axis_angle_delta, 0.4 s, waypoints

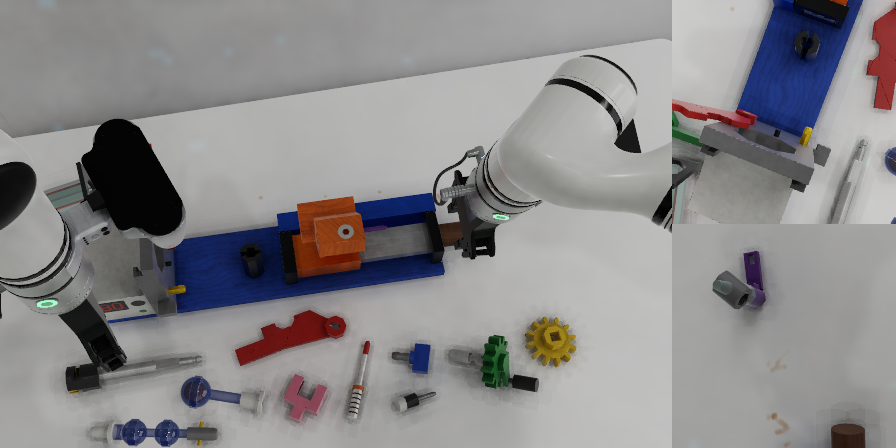R 449 -131 75, 27 1 -96, -96 0 -27, 33. L 362 233 128, 4 4 -100, -92 -39 -6, 39. Camera 110 55 785, 45 -7 -89, -15 -99 0

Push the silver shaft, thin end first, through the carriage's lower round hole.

right position: 0.0 0.0 0.0; gripper: 3.3
left position: -0.4 7.3 -3.3; rotation: 0.19 0.21 -0.96 20.3; gripper: 3.8
